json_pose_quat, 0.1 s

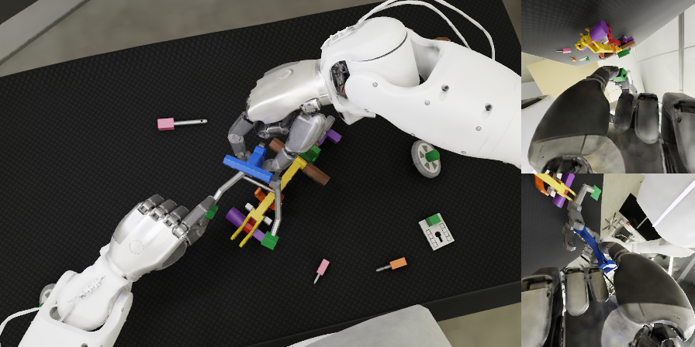R 428 19 256, -53 39 -75, -70 -71 12, 8, tips -38 -89 191, -37 -105 193, -20 -77 100, 0 -78 94, 18 -84 82. L 406 109 140, 41 -73 -55, 50 -33 80, 14, tips -41 85 191, -40 107 191, -22 77 101, -3 78 96, 16 84 85. Camera 239 62 940, 25 -6 -97, -24 -97 0
{"right": {"position": [0.428, 0.019, 0.256], "rotation": [0.079, -0.857, 0.376, 0.344], "gripper": 0.008, "thumb": [-0.038, -0.089, 0.191], "index": [-0.037, -0.105, 0.193], "middle": [-0.020, -0.077, 0.100], "ring": [0.000, -0.078, 0.094], "little": [0.018, -0.084, 0.082]}, "left": {"position": [0.406, 0.109, 0.140], "rotation": [0.469, 0.814, 0.338, 0.056], "gripper": 0.014, "thumb": [-0.041, 0.085, 0.191], "index": [-0.040, 0.107, 0.191], "middle": [-0.022, 0.077, 0.101], "ring": [-0.003, 0.078, 0.096], "little": [0.016, 0.084, 0.085]}}

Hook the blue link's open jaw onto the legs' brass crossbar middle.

{"right": {"position": [0.428, 0.018, 0.252], "rotation": [0.082, -0.861, 0.366, 0.344], "gripper": 0.000}, "left": {"position": [0.406, 0.109, 0.139], "rotation": [0.468, 0.814, 0.339, 0.056], "gripper": 0.000}}
